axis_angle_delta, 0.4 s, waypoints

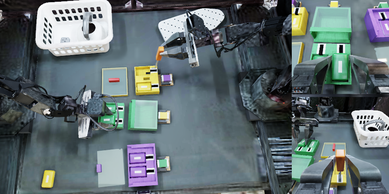R 122 -85 168, -1 95 -31, 100 1 1, 16. L -66 104 44, -4 -69 -72, -100 6 0, 33. Camera -279 -7 831, 34 -2 -94, -6 -100 0

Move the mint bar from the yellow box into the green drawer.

right position: 0.9 -0.5 1.4; rotation: -0.34 -0.88 -0.32 4.8; gripper: 0.0
left position: 0.0 0.2 0.0; rotation: -1.00 -0.07 -0.02 0.3; gripper: 0.0
